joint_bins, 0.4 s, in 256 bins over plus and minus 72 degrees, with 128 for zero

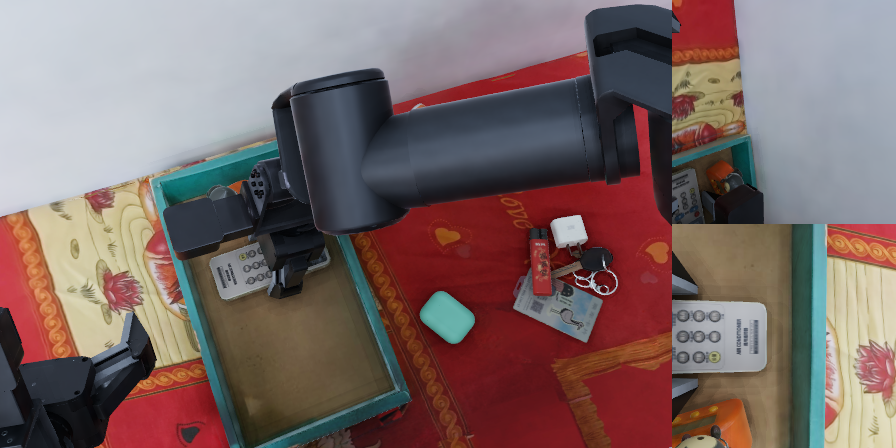R joints -73 -14 103 -81 -41 49 29, 419 36 17, -1 25 -97, 100 5 0, 63. L joints 22 11 10 -160 24 79 5, 354 216 207, 80 -14 -59, -16 -99 3, 107. Camera 145 44 840, 34 -11 -94, -30 -95 0

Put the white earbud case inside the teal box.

127 128 128 127 128 130 129 161 128 128 128 128 128 128 128 255
